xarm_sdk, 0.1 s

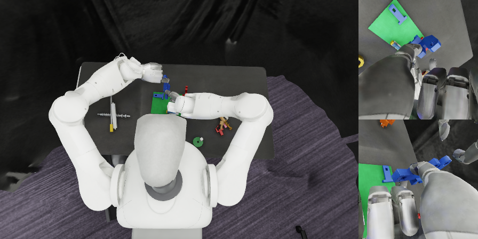R 473 4 162, 54 81 -25, 7 26 96, 16, tips -36 -86 194, -35 -110 193, -17 -77 100, 3 -78 93, 23 -84 83. L 523 28 234, 41 -23 -88, -2 -97 24, 29, tips -45 76 198, -43 114 198, -20 75 101, 1 77 96, 18 80 85. Camera -9 -42 1240, 30 -2 -95, -2 -100 1
right.set_servo_cartesian([472.9, 4.2, 161.7, 104.6, 4.8, 147.6])
right.set_gripper_position(145)
right.move_thumb(-36.0, -86.4, 193.5)
right.move_index(-34.7, -110.1, 193.4)
right.move_middle(-17.2, -77.3, 99.8)
right.move_ring(2.7, -78.4, 93.2)
right.move_little(22.6, -83.7, 83.4)
left.set_servo_cartesian([523.1, 28.5, 234.0, 164.5, -23.9, 5.2])
left.set_gripper_position(258)
left.move_thumb(-44.6, 76.1, 197.6)
left.move_index(-43.3, 114.3, 198.0)
left.move_middle(-19.7, 74.9, 100.6)
left.move_ring(0.8, 77.0, 95.7)
left.move_little(18.0, 80.3, 85.3)

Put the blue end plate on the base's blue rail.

right.set_servo_cartesian([472.3, 7.8, 162.7, 103.8, 4.4, 147.4])
right.set_gripper_position(0)
right.move_thumb(-36.0, -86.3, 193.6)
right.move_index(-34.7, -110.0, 193.4)
left.set_servo_cartesian([523.2, 28.3, 235.1, 165.0, -24.5, 4.5])
left.set_gripper_position(250)
left.move_thumb(-44.7, 76.1, 197.6)
left.move_index(-43.4, 114.5, 198.1)
left.move_little(18.0, 80.4, 85.3)
